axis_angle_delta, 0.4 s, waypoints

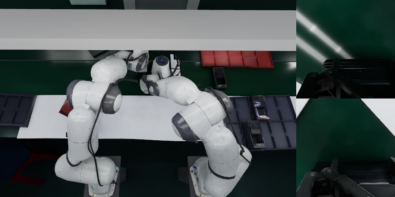R 547 -9 35, 6 6 -100, -68 73 0, 85. L 625 65 34, -6 -6 -100, 69 -73 0, 86. Camera 2 39 1184, 36 0 -93, 1 -100 0

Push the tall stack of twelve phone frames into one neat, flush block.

right position: 0.5 -0.7 -0.2; rotation: 0.46 -0.75 0.47 1.4
left position: 0.3 0.7 -0.4; rotation: -0.64 0.77 -0.02 1.5; gripper: 8.5
